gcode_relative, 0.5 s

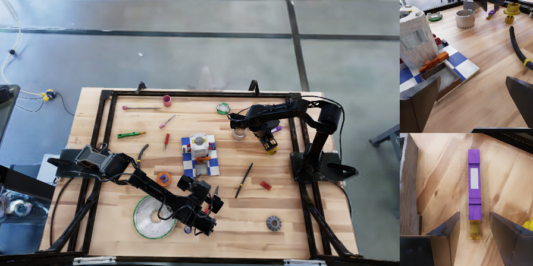R 151 -291 29, 22 -43 -88, -90 -44 -1, 33. L -88 -31 67, 75 -45 -49, -55 -83 -7, 79. Camera -314 6 1024, 42 0 -91, 1 -100 1

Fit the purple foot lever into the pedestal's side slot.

T1 G91 G1 X1.6 Y-2.5 Z-6.7 A0.0 B0.0 C0.0 S33.7
T2 G91 G1 X0.0 Y0.0 Z0.0 A0.0 B0.0 C0.0 S79.8
